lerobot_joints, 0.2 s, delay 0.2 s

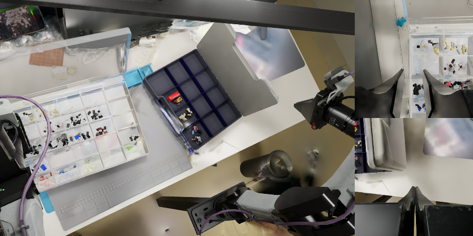R joints -69 86 88 -77 -48 -70, 198 -461 249, 75 10 -65, 13 -99 0, 0. L joints 3 90 55 -7 5 5, 411 238 109, 74 -5 -67, -7 -100 -1, 28. Camera 209 135 936, 10 -35 -93, -39 -88 28
{"right_j1.pos": -69.2, "right_j2.pos": 85.7, "right_j3.pos": 87.6, "right_j4.pos": -77.1, "right_j5.pos": -47.9, "right_j6.pos": -70.2, "right_grip.pos": 0, "left_j1.pos": 2.7, "left_j2.pos": 89.8, "left_j3.pos": 54.5, "left_j4.pos": -6.8, "left_j5.pos": 4.8, "left_j6.pos": 5.1, "left_grip.pos": 32}

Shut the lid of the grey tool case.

{"right_j1.pos": -60.5, "right_j2.pos": 88.6, "right_j3.pos": 89.1, "right_j4.pos": -70.9, "right_j5.pos": -46.7, "right_j6.pos": -56.8, "right_grip.pos": 0, "left_j1.pos": 2.7, "left_j2.pos": 89.8, "left_j3.pos": 54.5, "left_j4.pos": -6.8, "left_j5.pos": 4.8, "left_j6.pos": 5.1, "left_grip.pos": 33}
